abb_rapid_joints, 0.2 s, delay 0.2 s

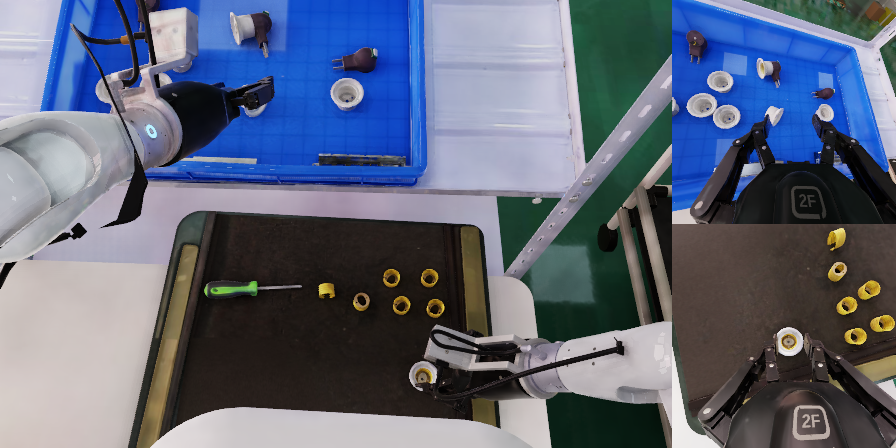R joints 78 -53 -71 46 -75 -59 8, 425 -159 76, 11 49 -87, 97 -23 0, 38. L joints -110 61 75 -78 127 58 -151, 714 128 408, 76 -20 -62, -2 -96 28, 65. Camera 222 -29 1033, 43 3 -90, 7 -100 0
T_ROB_R: MoveAbsJ [77.8,-53.1,-71.3,46.4,-74.9,-59.1,8.2], vmax, fine, tool0;
T_ROB_R: g_MoveTo 37.8;
T_ROB_L: MoveAbsJ [-109.9,61.5,75.4,-77.9,127.5,58.3,-151.0], vmax, fine, tool0;
T_ROB_L: g_MoveTo 65.1;

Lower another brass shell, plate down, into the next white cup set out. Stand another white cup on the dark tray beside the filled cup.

T_ROB_R: MoveAbsJ [87.1,-58.4,-78.3,51.2,-84.8,-56.6,39.8], vmax, fine, tool0;
T_ROB_R: g_MoveTo 43.6;
T_ROB_L: MoveAbsJ [-104.7,68.1,75.2,-70.5,139.5,57.3,-162.4], vmax, fine, tool0;
T_ROB_L: g_MoveTo 65.7;
